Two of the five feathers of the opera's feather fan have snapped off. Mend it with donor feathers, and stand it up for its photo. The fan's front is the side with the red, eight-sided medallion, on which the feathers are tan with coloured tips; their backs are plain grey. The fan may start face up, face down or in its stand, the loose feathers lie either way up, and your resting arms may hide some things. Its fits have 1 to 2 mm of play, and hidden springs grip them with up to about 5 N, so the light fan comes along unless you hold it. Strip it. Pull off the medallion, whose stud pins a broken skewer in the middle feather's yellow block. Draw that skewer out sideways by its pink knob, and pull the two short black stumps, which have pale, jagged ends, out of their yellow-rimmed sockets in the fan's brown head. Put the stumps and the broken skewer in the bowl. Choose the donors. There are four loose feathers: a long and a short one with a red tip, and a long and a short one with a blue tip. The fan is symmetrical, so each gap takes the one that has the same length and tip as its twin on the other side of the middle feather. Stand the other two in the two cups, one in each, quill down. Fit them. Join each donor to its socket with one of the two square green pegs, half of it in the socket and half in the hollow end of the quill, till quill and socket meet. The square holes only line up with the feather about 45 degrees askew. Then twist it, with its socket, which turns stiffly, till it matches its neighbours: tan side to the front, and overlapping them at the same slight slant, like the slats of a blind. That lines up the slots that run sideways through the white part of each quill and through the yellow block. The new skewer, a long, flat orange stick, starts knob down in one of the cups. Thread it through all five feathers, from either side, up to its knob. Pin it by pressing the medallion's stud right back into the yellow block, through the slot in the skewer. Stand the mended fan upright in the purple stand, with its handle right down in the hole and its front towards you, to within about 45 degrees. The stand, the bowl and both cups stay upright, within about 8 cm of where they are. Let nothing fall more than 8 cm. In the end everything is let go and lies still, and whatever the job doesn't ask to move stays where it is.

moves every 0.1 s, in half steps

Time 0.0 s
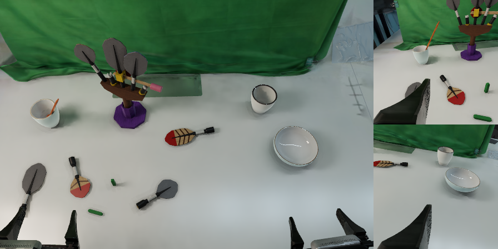C559 R573677292492532594598486513099 L428672292499523597599510499099

L501500504494500499460
L499500508490500500460
L499502518477500499461
L499498528470500500480
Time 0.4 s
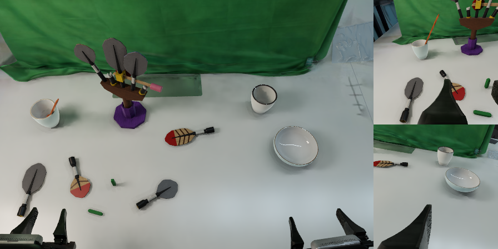C559 R573677292492532594598486513099 L428674293499531595599510498049

L499500546464500499493
L498504558460500500500
L499492583470500500500
L501478606483502500500
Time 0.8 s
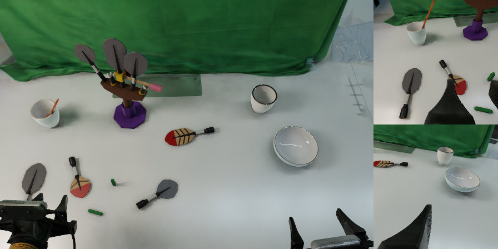C559 R573677292492532594598486513099 L427675303498552585600509496046

L511468631498506501500
L520464646508510501500
L536472654514514499500
L546482657519518499500
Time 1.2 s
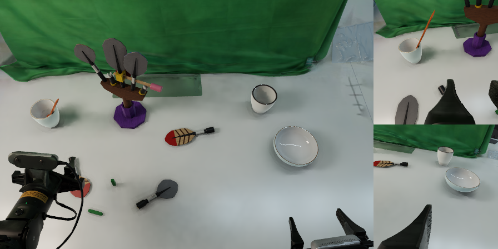C559 R573677292492532594598486513099 L430672326502552585599510492046

L560500652518522494500
L572516646517526490500
L587534632515530487500
L596546621513532483500
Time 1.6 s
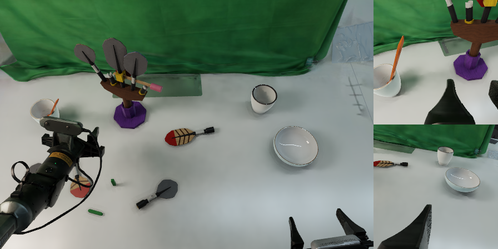C559 R573677292492532594598486513099 L440679349515547587598507479046

L590548603510528483500
L581546590508524484500
L559528571506516488500
L543512558505508494500
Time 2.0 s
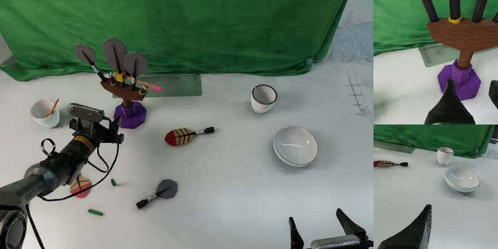C559 R573677292492532594598486513099 L450688363528544585595502468046

L528500534505504496500
L519496519505504496500
L512496509
L510494507
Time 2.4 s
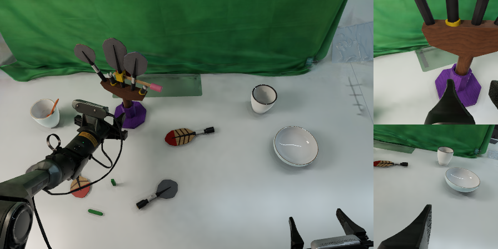C559 R573677292492532594598486513099 L452688365529544585594501467046

L510492507
L508492507
L508494504
L507496502
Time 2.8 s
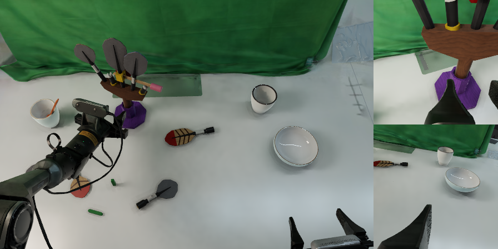C559 R573677292492532594598486513099 L452688366529542586594501467046

L506498501
hold
hold
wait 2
L504502509
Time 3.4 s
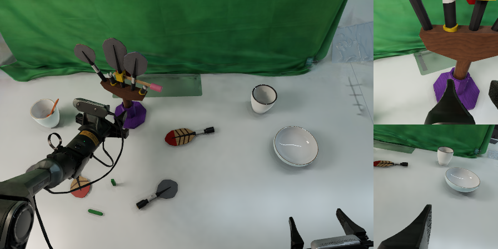C559 R573677292492532594598486513099 L453687367530542586594501467046

L510504520
L516508535
L518512549
L517520554
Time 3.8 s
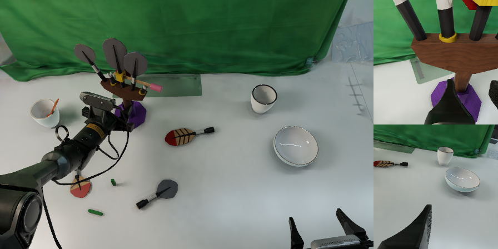C559 R573677292492532594598486513099 L456688372531541586594501465046

L516524553
L510522540
L505518526
L501510514
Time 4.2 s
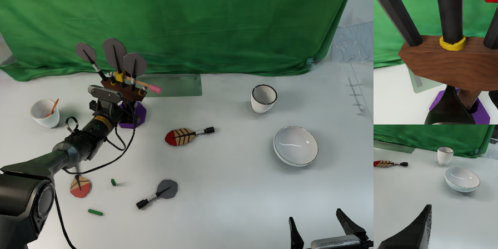C559 R573677292492532594598486513099 L459691380531541586594501465046

L496506505
L494504502
L496504501
L496504501
L494504499
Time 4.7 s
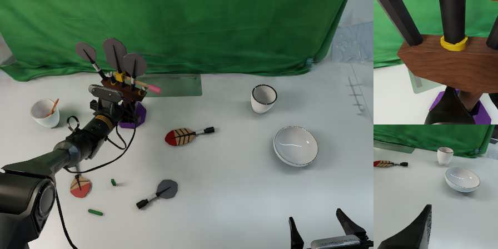C559 R573677292492532594598486513099 L459692380531541586594500466046

L494504499
L497502500
hold
hold
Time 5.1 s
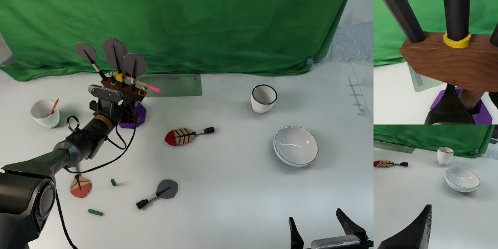C559 R573677292492532594598486513099 L459692380530542586594500467046

hold
hold
L500500500500500500460
L500500500500500500460
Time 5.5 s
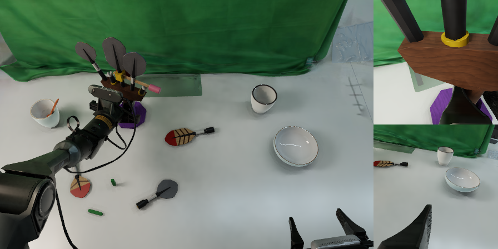C559 R573677292492532594598486513099 L459692380530543585594501467026

L500498500500500500470
L500496500500502500479
L500498500500500500479
L500498500500500500479
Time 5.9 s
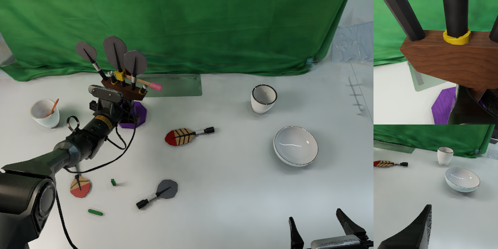C559 R573677292492532594598486513099 L459692380530543585594501467022

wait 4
L500490500
L500482500
L500466500
L500452500
L500434500
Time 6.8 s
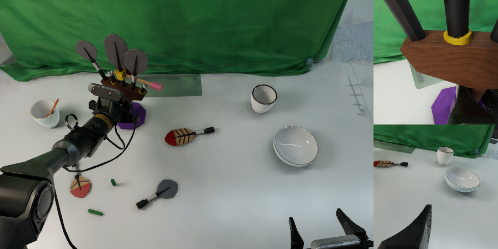C559 R573677292492532594598486513099 L458692379529547583594501467022

L503416500508500497490
L504408505509502496490
L506402508514502495490
L507412510514502495490
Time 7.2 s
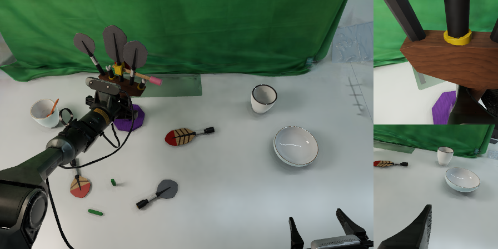C559 R573677292492532594598486513099 L458685378528549582594501467022

L506424508514502495490
L506438508512502493490
L508450507512502493490
L505454506511502495490
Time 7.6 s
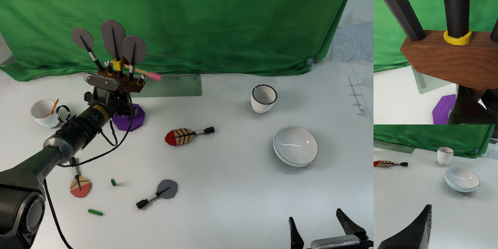C559 R573677292492532594598486513099 L458682379528548583594501467022

L505454506512502496490
L505454506512502493490
L503456508512502493490
L505462506511502495490
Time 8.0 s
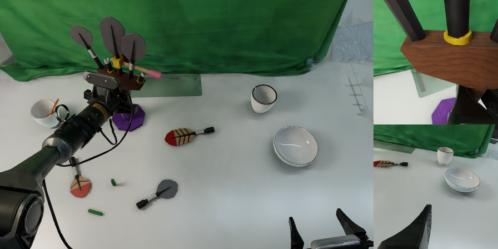C559 R573677292492532594598486513099 L459679379530545584594501466022

L504474505508500497490
L501490502
hold
hold
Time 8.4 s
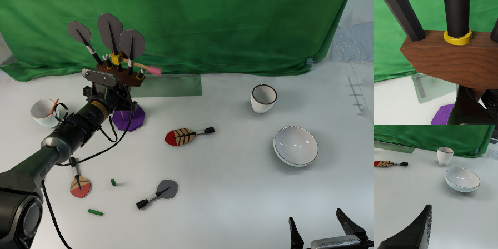C559 R573677292492532594598486513099 L459676380530543585594501466022

hold
hold
hold
R500500503494500499460 L512498496501506502490
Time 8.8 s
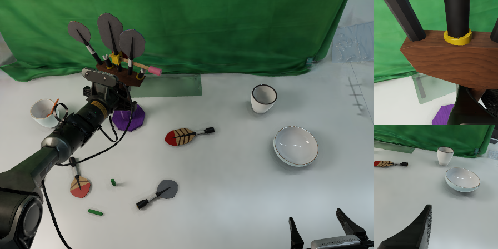C559 R573677292492532594598486513099 L459676380530543585594501466022

R499498506490500500460 L524492495505510504490
R499496513479500498461 L549480489512520509490
R500494520473500497480 L570470484518528514490
R498498531464502499492 L599458469527540520490
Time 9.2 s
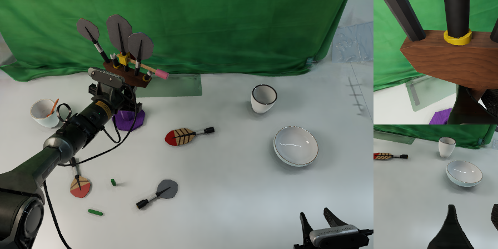C559 R573678294492544589598487515046 L465673379536539585590507458022

R497502540458504501500 L618448461534548522490
R493508538452516525500 L628444448537554523490
R486512532447528546500 L629448440538554524490
R474510519448538568500 L627450429538554522490
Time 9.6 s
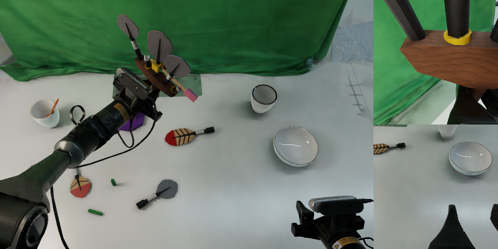C559 R571678300491566575600505507045 L485664372556528578573527437022

R464504512452544580500 L623452424538554522490
R450488509458544588500 L617454416539554519490
R441476514460542591500 L613456410540552518490
R434458521463538594500 L607456402541552515490
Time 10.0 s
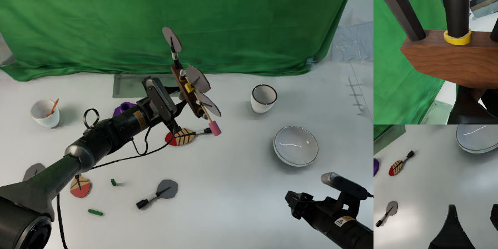C559 R563676302474574562584549478045 L504657359576519563548549427022

R431444528465536595500 L603458397539552513490
R431422538469532597500 L597464389539552513490
R434408546473528599500 L592468385538550512490
R443388554480522601500 L582470382539550509490
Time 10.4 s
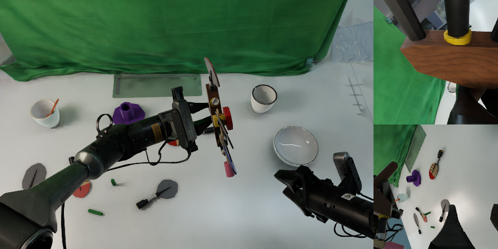C559 R553664308447562558542578455045 L520650341590512541523568430022

R451374561483520602500 L576472380538550507490
R456392562489514583500 L561478391534544505490
R458418558493508565500 L549484402529538506490
R464460546497504537500 L534490428521528505490
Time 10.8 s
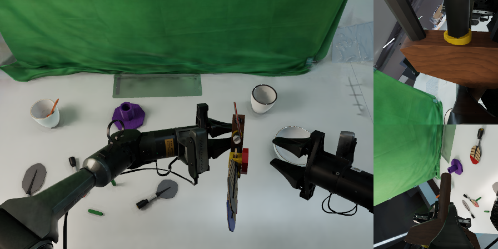C559 R547649317431540560504585448045 L529646326597509521506580440022

R468488534499500518500 L524494448514520502490
R481500521500500507500 L514500472507510502490
R492500513 L508502487
R498498507 L505504496
